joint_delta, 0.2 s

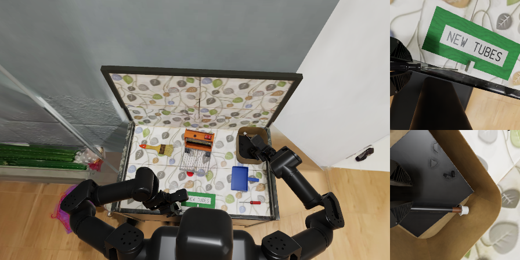R joints -46 -58 49 -105 -42 62 15, 543 -297 49, 49 19 -85, 66 -72 22, 21. L joints -55 63 -63 -145 103 81 22, 182 126 67, -8 -32 -94, -95 -26 17, 13. Camera 51 26 1262, 44 2 -90, 5 -100 0

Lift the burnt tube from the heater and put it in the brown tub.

R490497496491493518503501 L511504491492498484532487
